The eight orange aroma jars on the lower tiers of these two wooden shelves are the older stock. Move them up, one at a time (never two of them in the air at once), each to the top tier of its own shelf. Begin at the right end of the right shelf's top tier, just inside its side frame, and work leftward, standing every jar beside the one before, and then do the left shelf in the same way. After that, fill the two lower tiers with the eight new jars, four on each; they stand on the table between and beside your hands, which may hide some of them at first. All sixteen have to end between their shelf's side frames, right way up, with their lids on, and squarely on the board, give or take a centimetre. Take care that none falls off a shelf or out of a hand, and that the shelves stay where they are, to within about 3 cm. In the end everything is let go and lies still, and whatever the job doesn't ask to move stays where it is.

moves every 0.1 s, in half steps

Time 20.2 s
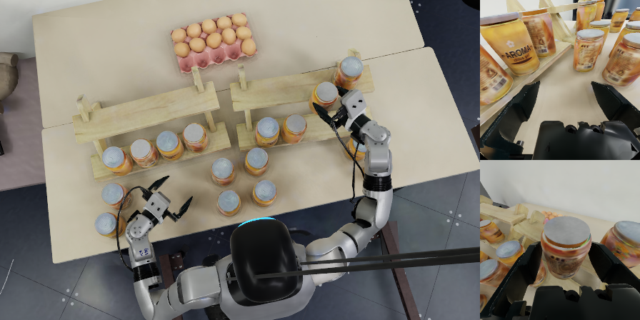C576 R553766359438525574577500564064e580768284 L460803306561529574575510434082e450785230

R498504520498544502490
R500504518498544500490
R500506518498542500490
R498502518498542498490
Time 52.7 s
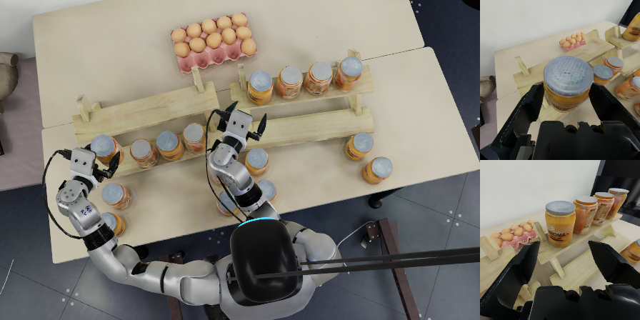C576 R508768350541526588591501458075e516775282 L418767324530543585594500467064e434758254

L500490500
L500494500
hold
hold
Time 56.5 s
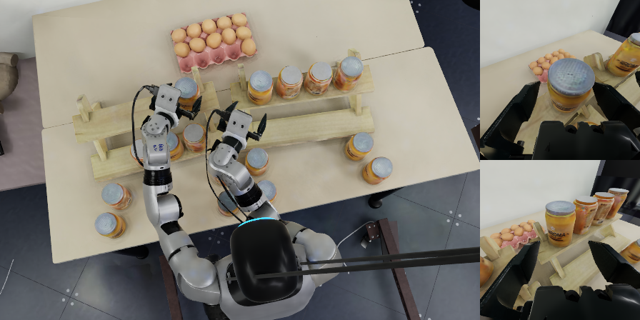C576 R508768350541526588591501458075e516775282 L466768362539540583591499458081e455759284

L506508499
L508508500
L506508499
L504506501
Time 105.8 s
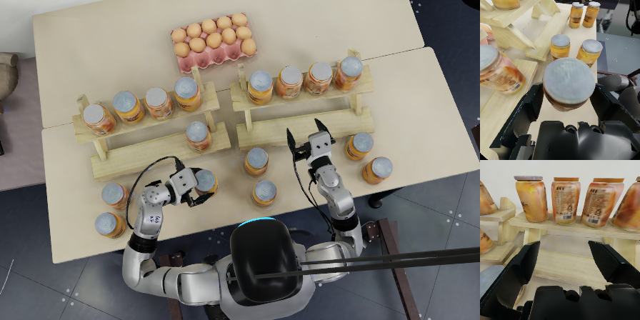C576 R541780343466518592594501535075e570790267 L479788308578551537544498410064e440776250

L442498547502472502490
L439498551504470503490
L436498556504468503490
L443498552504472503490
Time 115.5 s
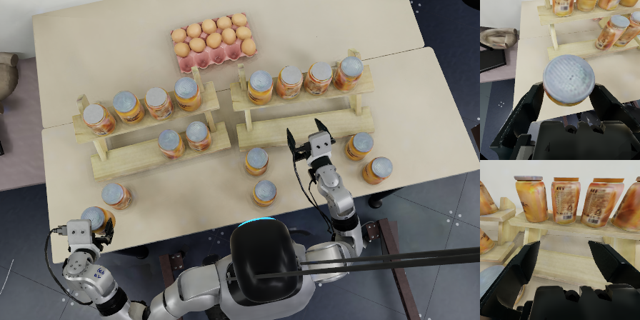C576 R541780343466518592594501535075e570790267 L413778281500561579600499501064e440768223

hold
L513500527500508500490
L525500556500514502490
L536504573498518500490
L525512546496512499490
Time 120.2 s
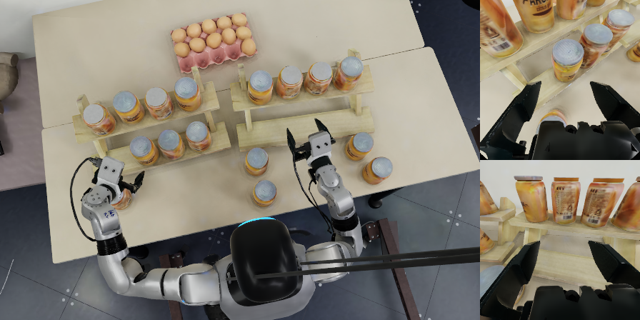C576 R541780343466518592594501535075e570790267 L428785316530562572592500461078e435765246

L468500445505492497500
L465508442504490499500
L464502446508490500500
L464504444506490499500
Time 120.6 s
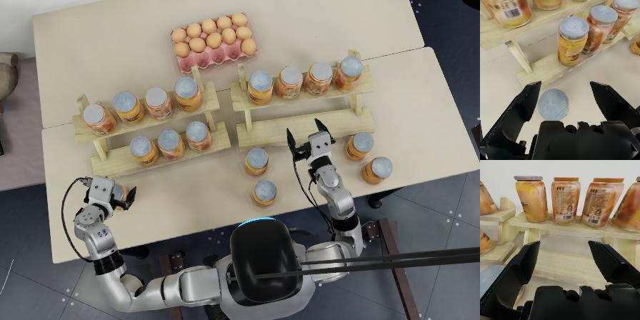C576 R541780343466518592594501535075e570790267 L423788304527562574594498467078e435767237

L462506445504490501500
L475498464504494501500
L476500469504494503500
L478504469502494502500
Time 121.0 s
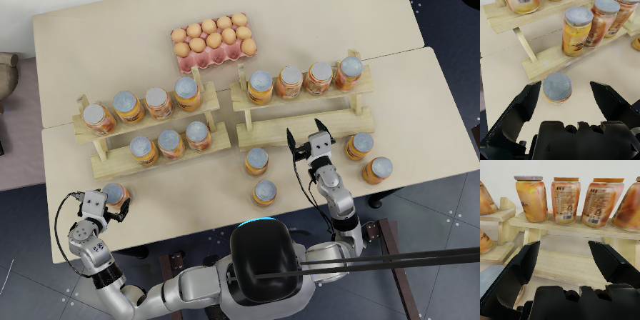C576 R541780343466518592594501535075e570790267 L419789298524561576596499471078e437768231

L476508467
L479506473
L482506476500496500500
L486504479
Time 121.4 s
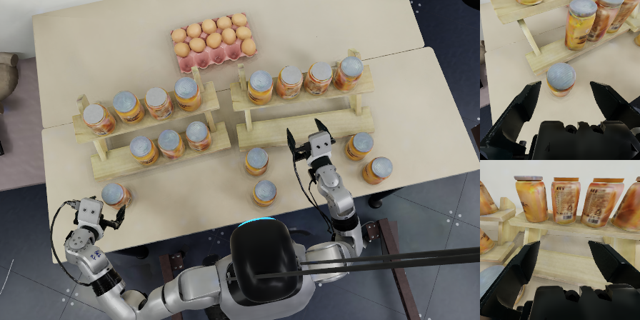C576 R541780343466518592594501535075e570790267 L416790294523560577596499472078e438768229

L486504479
L486506479498496500500
L486506479
L489506482
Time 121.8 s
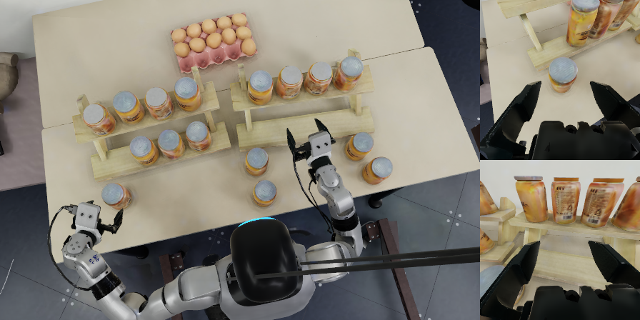C576 R541780343466518592594501535075e570790267 L414791291522560577596499473078e438768228

L493504486
L494502491
L495502493
L495502493
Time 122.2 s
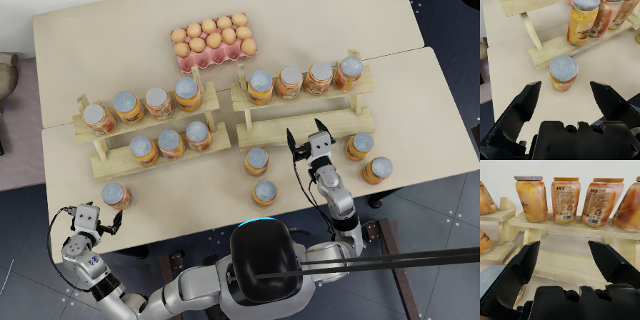C576 R541780343466518592594501535075e570790267 L414791291522560577596499474078e438768227

L495502493
L497500495
L496500497
hold
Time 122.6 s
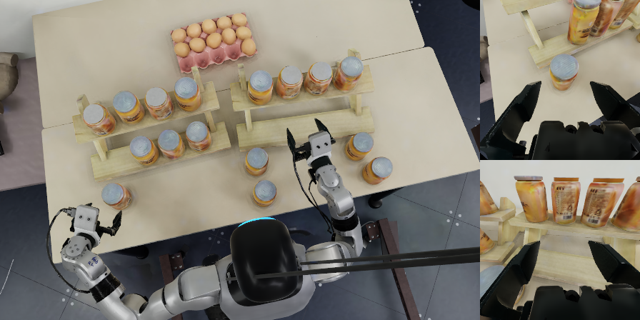C576 R541780343466518592594501535075e570790267 L414792290521561577597499474078e438768227

hold
hold
hold
L504520521
L510542541
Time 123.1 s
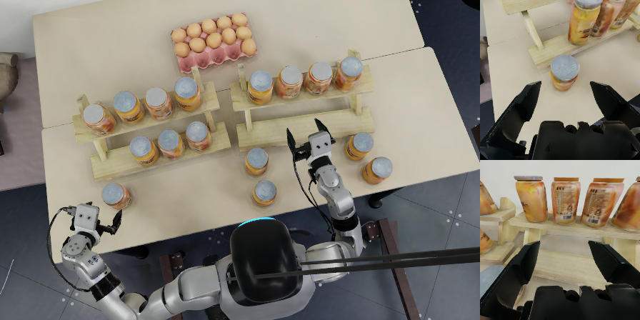C576 R541780343466518592594501535075e570790267 L414793292521560577597499474078e438769228

L513556549500498500500
L512560543
L510546533
L509536524
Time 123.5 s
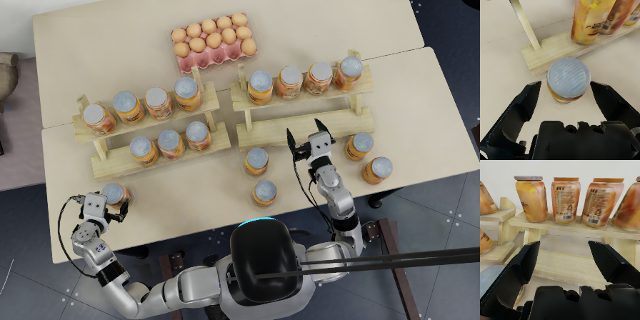C576 R541780343466518592594501535075e570790267 L416801300521560577597499475078e439773234

L507524514
L506516509
L503508507500500500460
L503504507500500500460
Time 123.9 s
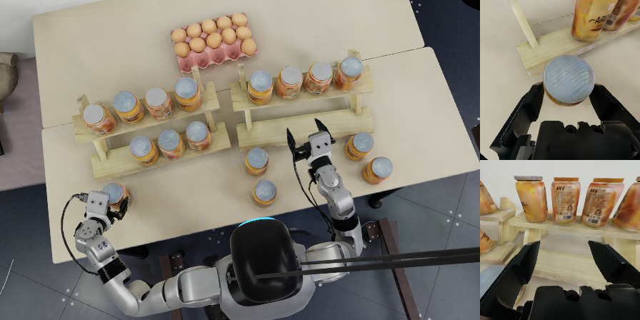C576 R541780343466518592594501535075e570790267 L416803301521561577597499475064e439774235

L503502505500500500460
L504502503500502500460
L504502503500502500460
L504480503
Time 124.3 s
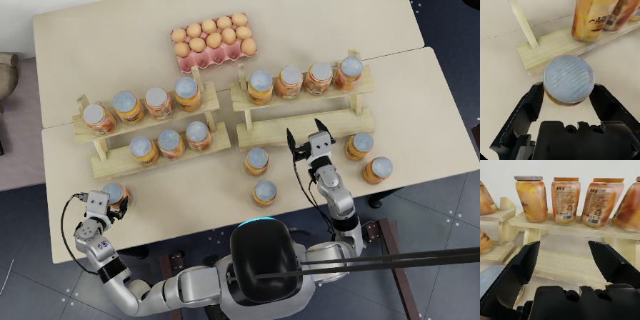C576 R541780343466518592594501535075e570790267 L416803301521561577597499475064e439773235

L504458503
L504424503
L503396507
L507422507506500499490
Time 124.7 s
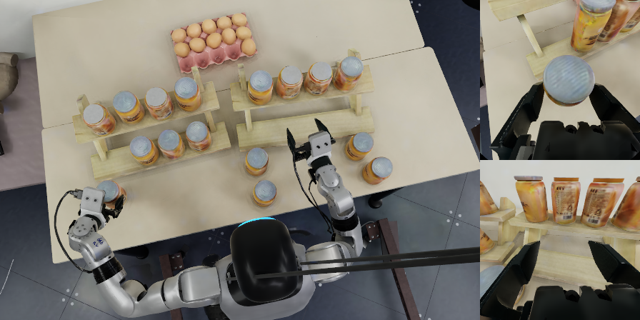C576 R541780343466518592594501535075e570790267 L415792301519563575597500475064e436769235

L507460505505500497490
L505486503505502497490
L504490503
L503488505
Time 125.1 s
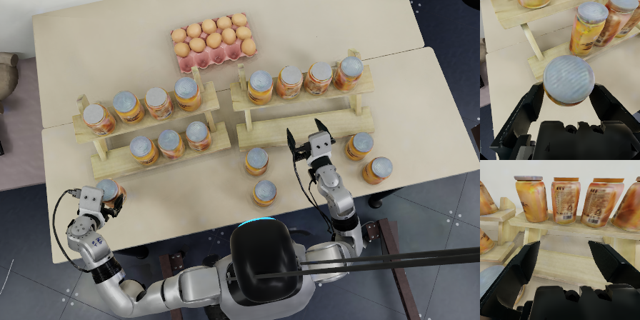C576 R541780343466518592594501535075e570790267 L416790301520563575597499475064e436768235

L503488505
L501490504
L501492504
L502496502
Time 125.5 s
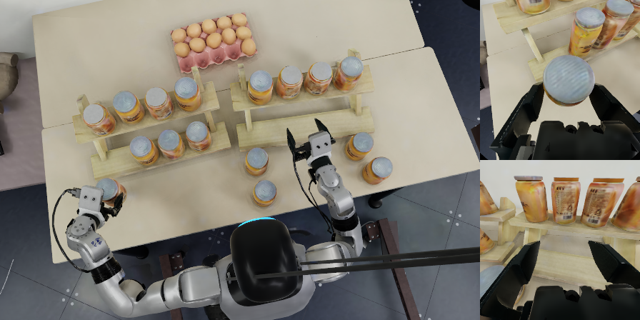C576 R541780343466518592594501535075e570790267 L416789301520561576597499475064e436767235

hold
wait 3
L500500531500502500490
L502500560500506500490
L501508576498508500490
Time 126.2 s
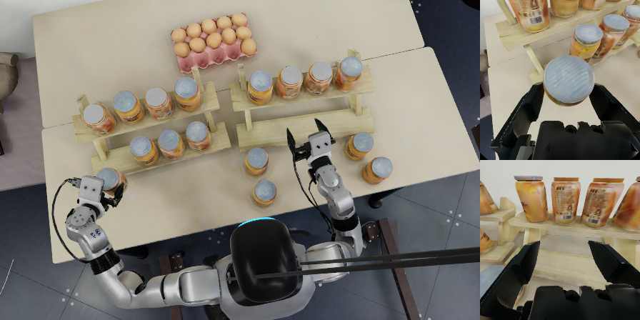C576 R541780343466518592594501535075e570790267 L417786309524558578596500471064e435766241

L498522542492504500490
L497528536489504502490
L500524539491504502490
L502514549496506501490
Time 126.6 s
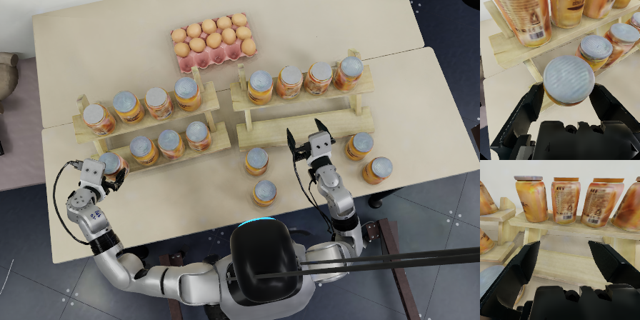C576 R541780343466518592594501535075e570790267 L418787319526558577595500468064e435765251

L502522529492504500490
L500524522491502502490
L502520521493502503490
L504516523
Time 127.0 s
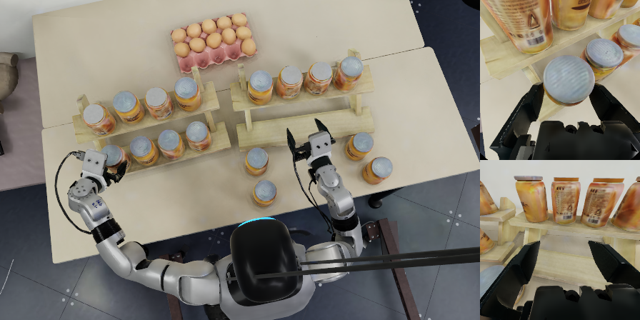C576 R541780343466518592594501535075e570790267 L418789324527560576594499467064e436764257

L503514517
L502516511
L501518504
L502520502
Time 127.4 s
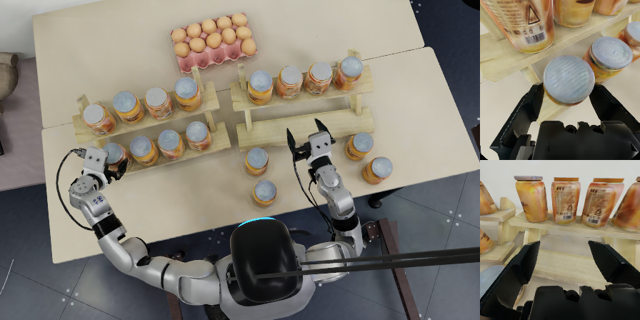C576 R541780343466518592594501535075e570790267 L418790325527560575594498467064e437764259

L504518503
L502512500498502502514
L500506500500502502512
L500504500498502502509
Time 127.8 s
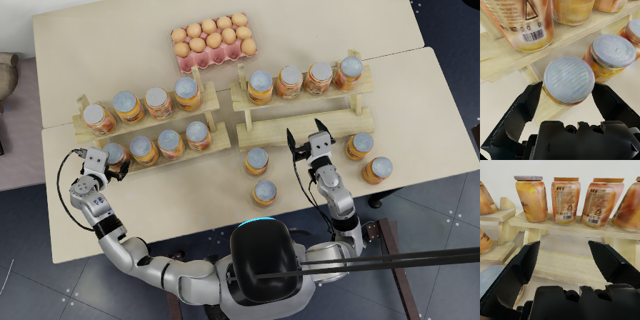C576 R541780343466518592594501535075e570790267 L418791325528559576594499466074e437765259

L500506500
L500508500
L500510498
L502510498
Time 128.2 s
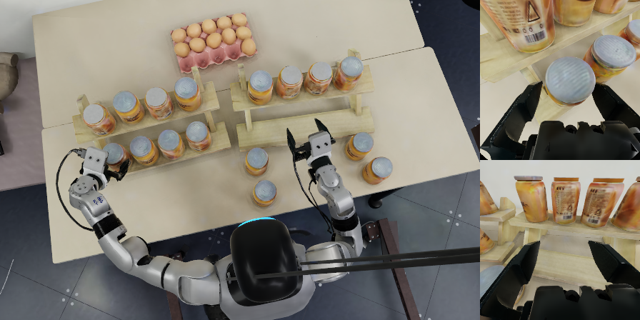C576 R541780343466518592594501535075e570790267 L417791325528559576594499466074e437764259

L502508498
L502506500
hold
hold
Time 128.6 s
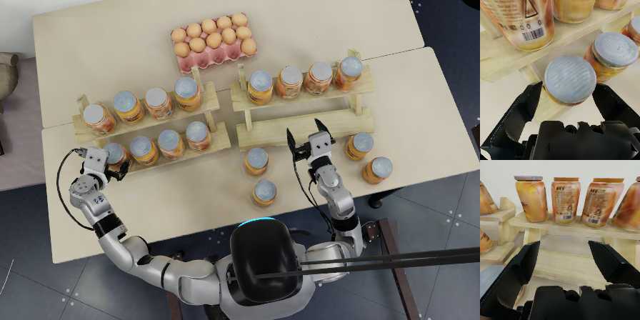C576 R541780343466518592594501535075e570790267 L417792325527561574594499466074e437764259

hold
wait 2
R482514480498494498500 L493482482
R461528460496486497500 L489462465
R459524461495472497500 L485446454
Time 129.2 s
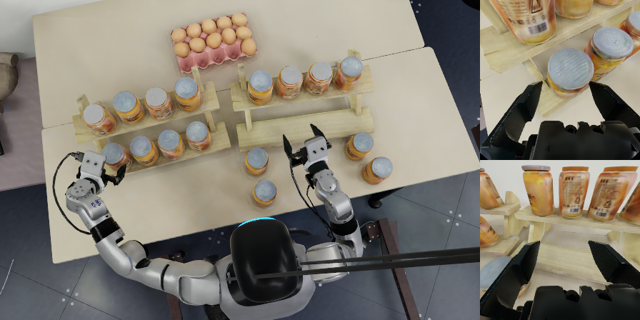C576 R538783339461521590592501540075e571790264 L415790321526563573594500466074e436763256

R470512476493464496500 L488438457
R481506484491464496500 L487436453
R486508487490468498500 L486434450
R488506489492472498500 L487432451
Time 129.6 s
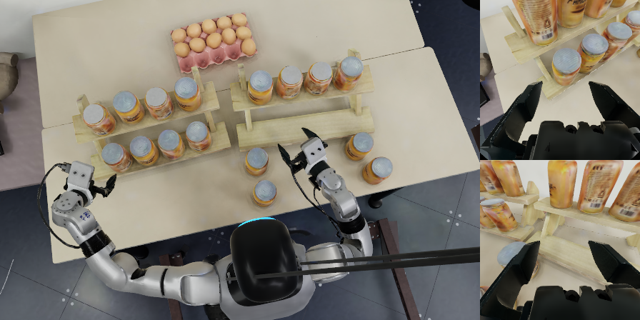C576 R534785336444527579581500558075e576787265 L412780312526563573594500466074e433758249

R488506489493468496500 L493454472
R486506487493462495500 L500474490
R485508485491458494500 L502490500
R485508485491458494500 L500492498
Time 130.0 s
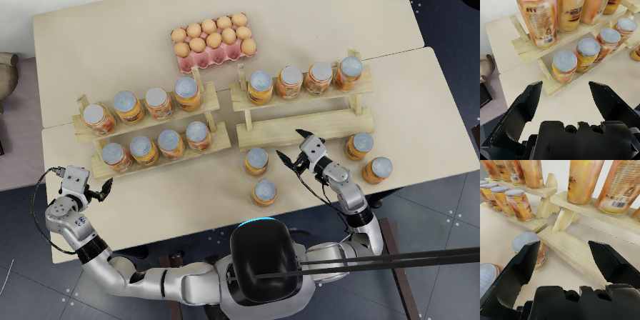C576 R532786334428533561565500576075e580781268 L412776309527562574594500466074e433756247

R485510485491460492500 L500494498
R487510485494460491500 L498494498
R489510485494460489500 L498496500
R490512488494460489500
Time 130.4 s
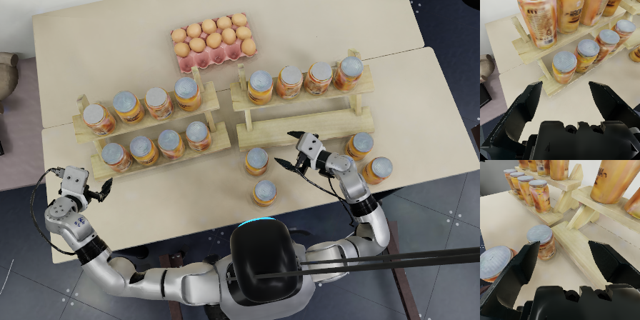C576 R528787331417540539543501590075e582776272 L412775309527561574594499466074e433756247

R490512488496460489500
R491514486496460489500
R493512486496460487500
R493512486499460485500
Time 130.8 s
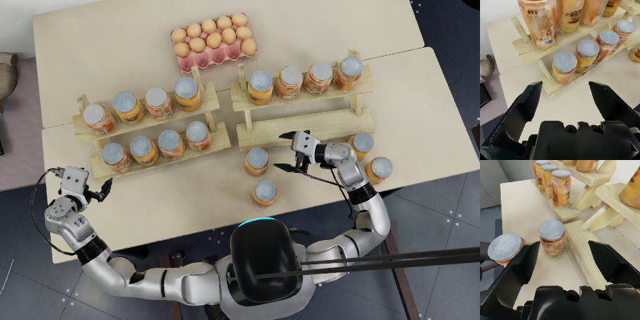C576 R525789328413546516518500598075e581772278 L411775309527561574594499466074e433756247

R500510492500476490500
R499510494499486494500
R497504495501488496500
R493502495501488496500
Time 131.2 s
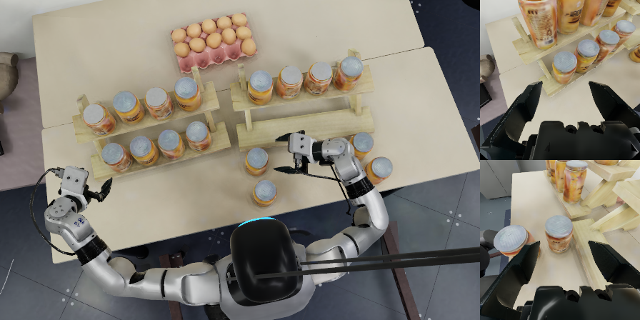C576 R524791326414550505506501600075e580771281 L411775309527561574594499466074e433756247

R493502495501488496500
R491504494501488496500
R494500499502492498500
hold
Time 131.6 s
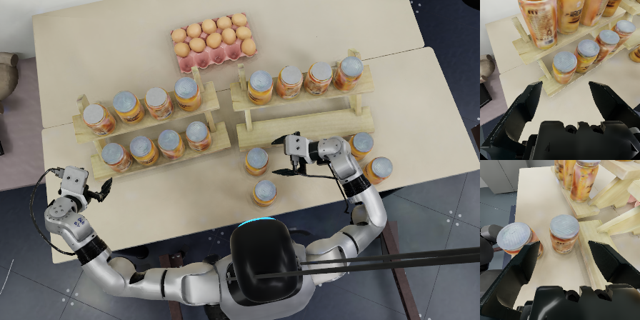C576 R523792324415552499499501600075e579771282 L411775309527561574594499466074e433756247

R501494504
R501494506
R501492506
R501494506
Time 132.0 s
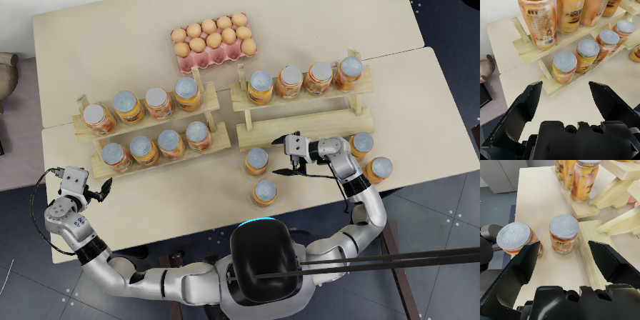C576 R523792324415552499499501600075e579771282 L411775309527561574594499466074e433756247

R501494504
R501496504
R500496502
hold
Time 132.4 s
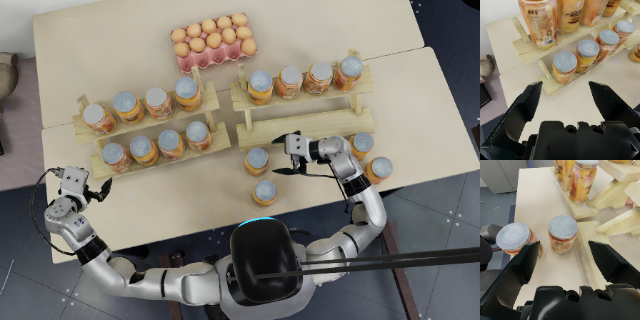C576 R523792325414552500500500600075e579771283 L411775309527561574594499466074e433756247

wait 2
R480520500
R457540500
R447554498
R451554498
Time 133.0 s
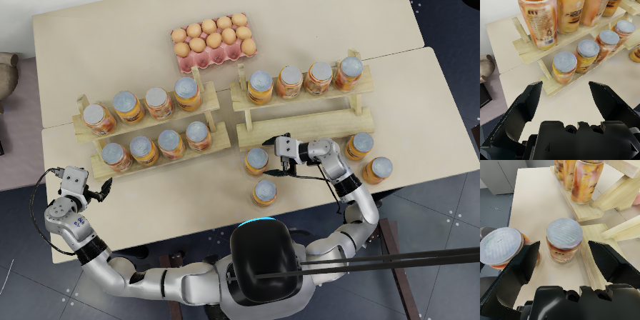C576 R517796325414550499499500600075e576775284 L411775309527561574594499466074e433756247

R464544499
R474534499
R484522497
R490514498
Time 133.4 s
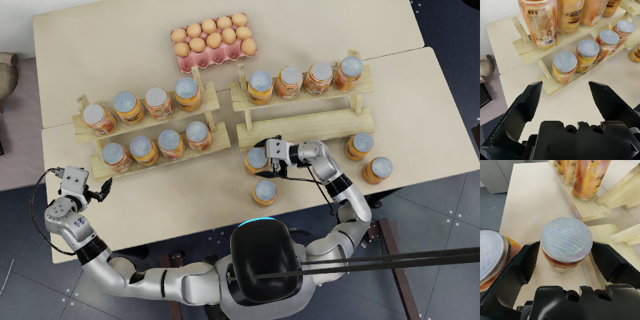C576 R511802325414551500500500600075e572778284 L411775309527561574594499466074e433756247

R495508497500498498460
R496506497500498500460
R496506497500500500460
R496506497498500500460
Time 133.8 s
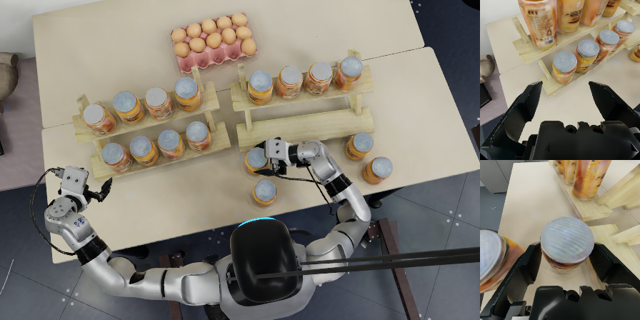C576 R511802325414551500500500600064e572778285 L411775309527561574594499466074e433756247

R497506495498500500460
R499484496
R499460496
R501426496
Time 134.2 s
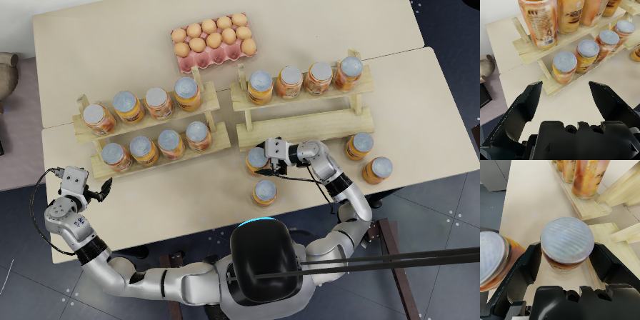C576 R512800325416554500501501600064e572776285 L411775309527561574594499466074e433756247

R494396499
R494422499
R497460495
R499484496
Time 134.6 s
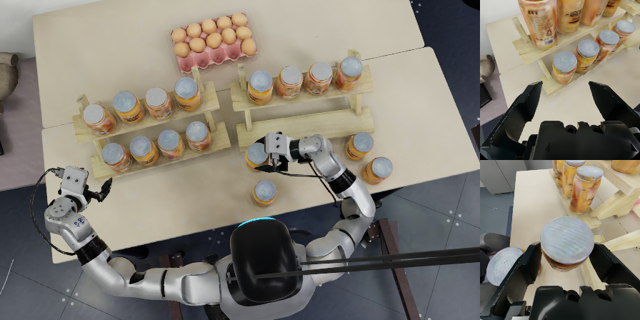C576 R511790325415553500500501600064e573772288 L411775309527561574594499466074e433756247

R500486500
R500488502
R500488502
R500490502
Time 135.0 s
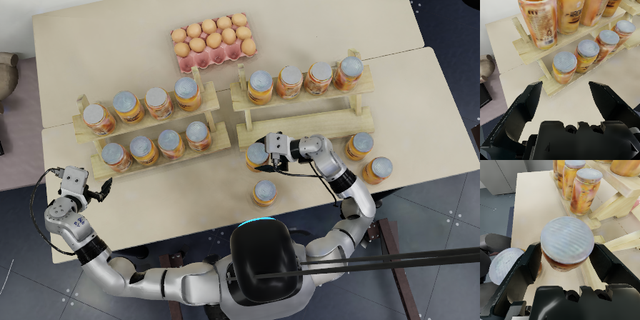C576 R511789325415552500500501600064e573772288 L411775309527561574594499466074e433756247

R498492502
R498496500
R500498500
hold
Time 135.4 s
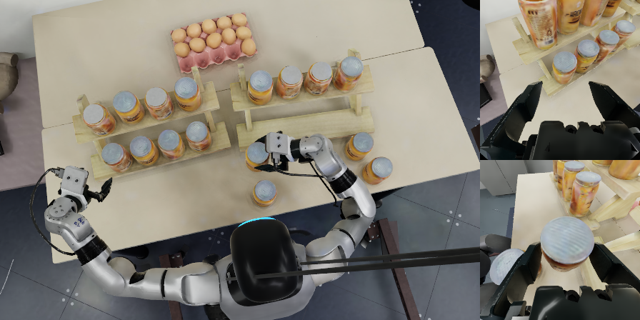C576 R511789325414552500500501600064e573772288 L411775309527561574594499466074e433756247

hold
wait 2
R509500528500506500490
R519498559500512500490
R518502553500512498490
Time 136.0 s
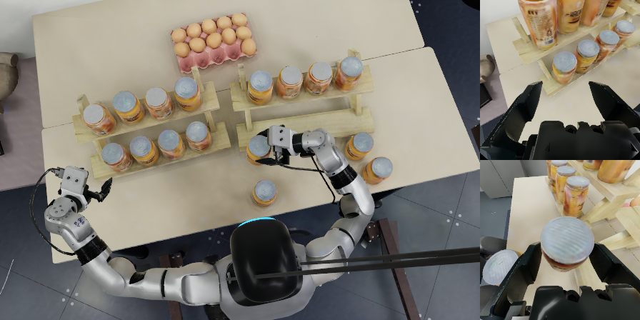C576 R512787331414550504504500600064e572771289 L411775309527561574594499466074e433756247

R517508546499522496490
R517508546498530498490
R519504557500538498490
R519500557502536498490
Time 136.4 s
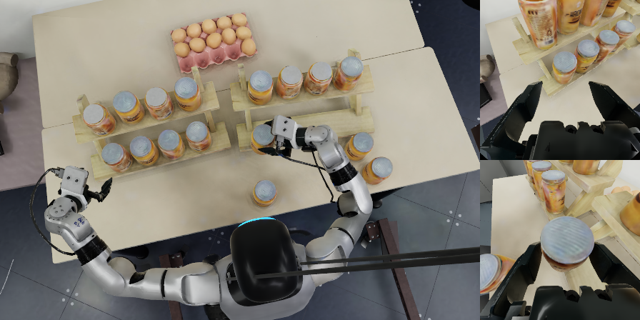C576 R515788338416551517521501598064e571771290 L411775309527561574594499466074e433756247

R514500542500528498490
R511502535500520498490
R510504531500514498490
R509504528500510498490
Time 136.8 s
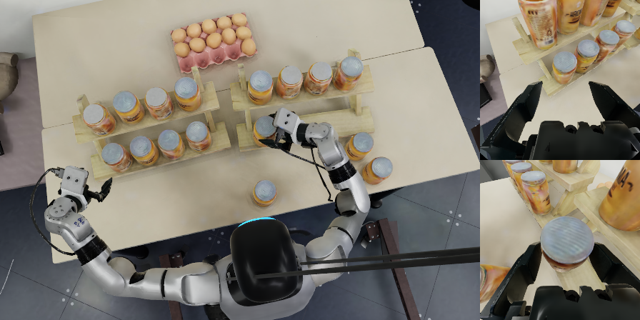C576 R517788344418551526532502595064e570771291 L411775309527561574594499466074e433756247

R508504520502508498490
R504508511
R501512504
R502518502
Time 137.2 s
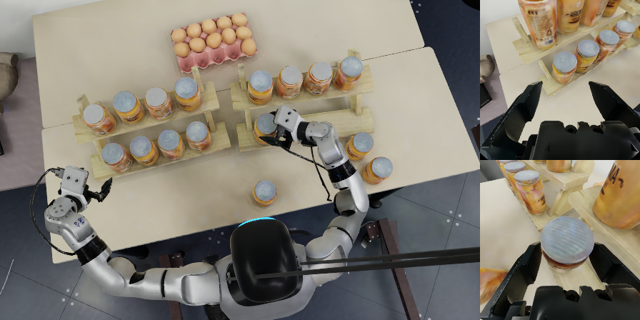C576 R517789345419551529534501594064e569771291 L411775309527561574594499466074e433756247

R504520503
R502514502500500498520
R502510500499498496520
R502508498499500496515
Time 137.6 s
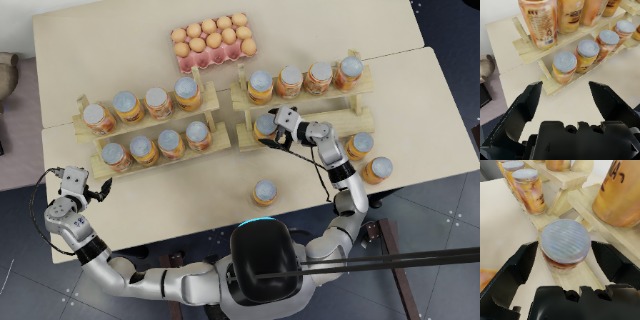C576 R517790346418550529534500594081e569772291 L411775309527561574594499466074e433756247

R502512498
R502512498
R504514499
R504512499
